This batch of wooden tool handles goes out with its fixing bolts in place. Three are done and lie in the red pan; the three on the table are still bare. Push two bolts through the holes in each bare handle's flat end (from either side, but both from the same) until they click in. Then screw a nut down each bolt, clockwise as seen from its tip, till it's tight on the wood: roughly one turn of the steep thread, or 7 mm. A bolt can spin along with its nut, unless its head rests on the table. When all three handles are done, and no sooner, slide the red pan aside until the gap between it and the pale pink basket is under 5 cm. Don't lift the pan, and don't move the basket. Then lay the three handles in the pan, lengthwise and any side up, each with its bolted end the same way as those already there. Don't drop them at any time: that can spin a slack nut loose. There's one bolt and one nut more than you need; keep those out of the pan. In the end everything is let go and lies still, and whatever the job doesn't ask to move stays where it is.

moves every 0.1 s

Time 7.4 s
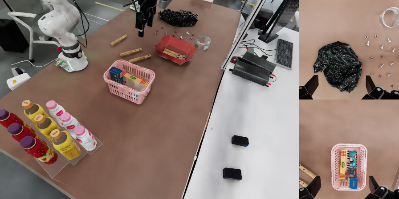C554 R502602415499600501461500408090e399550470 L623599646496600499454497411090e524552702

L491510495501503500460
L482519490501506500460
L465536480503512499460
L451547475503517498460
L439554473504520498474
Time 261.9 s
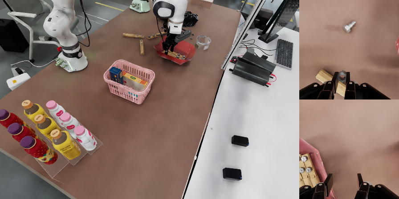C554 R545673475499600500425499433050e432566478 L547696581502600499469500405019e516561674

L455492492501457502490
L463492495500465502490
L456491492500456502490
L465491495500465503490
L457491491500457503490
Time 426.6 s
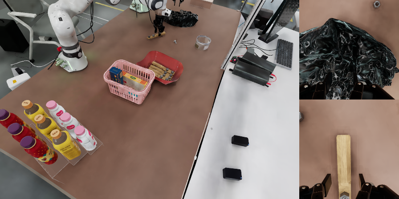C554 R532710589498600498554499416056e445599520 L579678668499600500401499516044e518563759

R504513504
R504505504
R504500503
R504498503
R502499502
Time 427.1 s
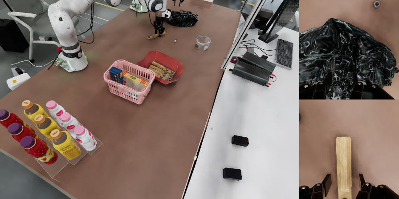C554 R533712589499600499554499416056e445601521 L579678668499600500401499516044e518563759

hold
hold
hold
R501500501501500500460
R500501501501500500460
R500501500501500500460
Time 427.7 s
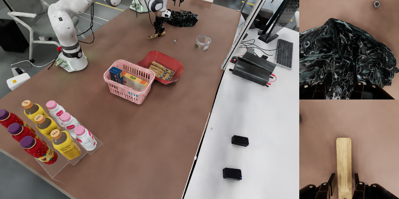C554 R533712590500600499554500416032e445601521 L579678668499600500401499516044e518563759

R500501500501500500462
R500501500501500500473
R500501500501500500473
R500501500501500500473
hold
hold
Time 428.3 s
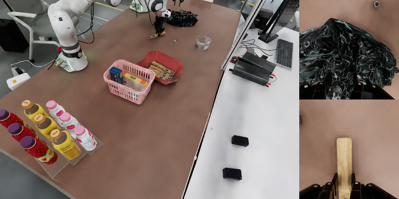C554 R534712590500600500554500416026e445600520 L579678668499600500401499516044e518563759

hold
R499501499
R498487498
R498473498
R497456478500491501490
R494441458500482501490
R490435435499472502490
R484435418498466502490
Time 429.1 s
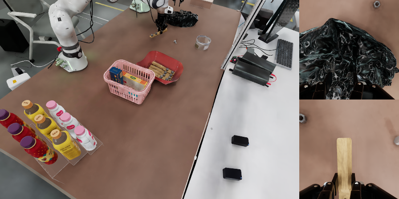C554 R537700581502600501566500425026e444592514 L579678668499600500401499516044e518563759

R479439410498464502490
R475444410498463502490
R474448412498462501490
R474451414498461501490
R475461413498460500490
